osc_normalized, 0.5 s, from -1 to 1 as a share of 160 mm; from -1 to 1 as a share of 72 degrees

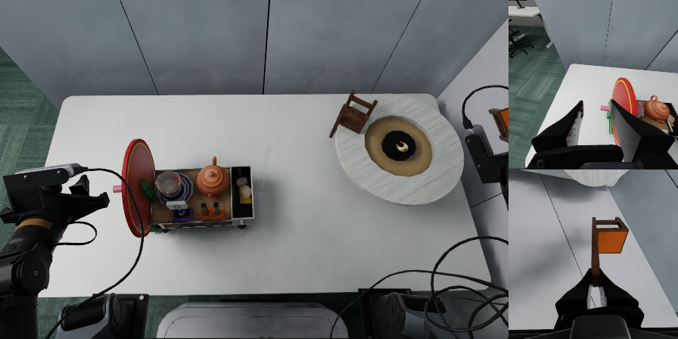R 262 -495 385, 55 -71 -43, 83 39 40, 9. L 223 342 288, 81 14 -57, 16 -99 -1, 45. Camera 2 12 837, 41 -2 -91, -1 -100 1

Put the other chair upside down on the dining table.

[0.467, 0.484, 0.059, 0.266, -0.313, 0.154, 1.00, 0.000, 0.000, 0.000, 0.000, 0.000, 0.000, 0.09]
